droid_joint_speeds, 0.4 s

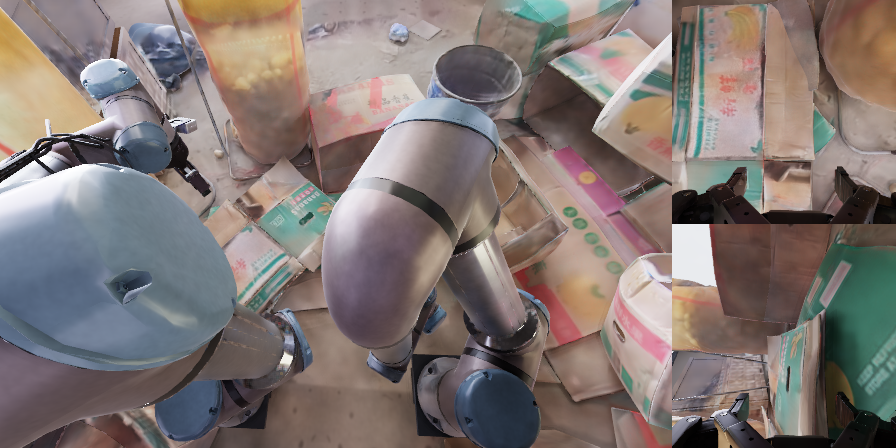R joints -29 -129 -156 -93 -71 95, 374 -23 149, 71 64 -28, -19 -20 -96, 87. L joints -58 -94 -115 -61 91 74, 470 393 338, 0 1 -100, 65 76 1, 87. Camera 72 -2 938, 43 3 -90, 3 -100 -2

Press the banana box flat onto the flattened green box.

[0.00, 0.00, 0.00, 0.00, 0.00, 0.00, 0.00, 0.00, 0.00, 0.00, 0.00, 0.00, 0.00, 0.00]
